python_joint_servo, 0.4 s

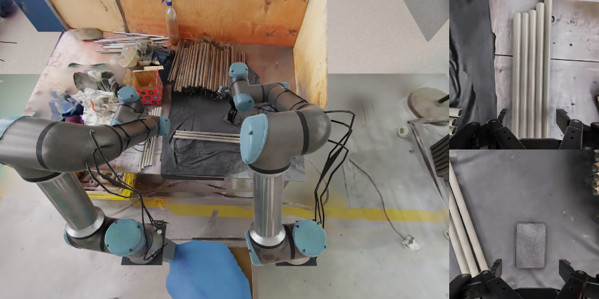R joints 98 -59 94 -125 -90 122, 615 -77 52, 0 0 -100, 92 -40 0, 87. L joints 81 -71 119 -138 -90 -9, 515 358 23, 0 0 -100, 0 100 0, 76. Camera -108 -29 1061, 46 1 -89, 0 -100 -1
right.servo_j([1.717, -1.026, 1.633, -2.177, -1.569, 2.131])
right.gripper.move(0.087)
left.servo_j([1.408, -1.234, 2.073, -2.405, -1.570, -0.162])
left.gripper.move(0.076)

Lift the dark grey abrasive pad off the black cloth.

right.servo_j([1.715, -1.022, 1.629, -2.174, -1.568, 2.135])
left.servo_j([1.408, -1.313, 2.037, -2.292, -1.570, -0.162])
